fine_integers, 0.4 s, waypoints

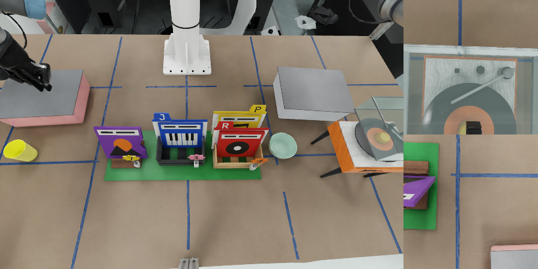R 438 -452 302, 1 0 -100, 0 -100 0, 21. L 629 673 381, 0 1 -100, 100 -3 0, 15. Camera 853 14 801, -42 6 -91, 5 100 4
43784,-45175,30215,-31406,28,-86,2145,62867,67304,38117,-22561,-21854,-115,1456

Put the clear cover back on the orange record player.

43803,-45160,30216,-31406,28,-86,2109,62890,67350,35519,-22577,-21846,78,27
